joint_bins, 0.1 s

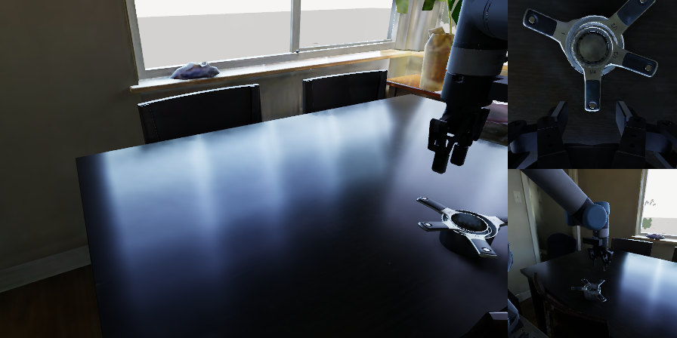R joints -207 -84 126 -132 -90 150, 449 -79 145, 0 0 -100, -6 100 0, 47. Camera 121 490 414, 79 -42 -45, -47 -88 -2

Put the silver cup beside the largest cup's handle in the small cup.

128 128 128 128 128 128 144
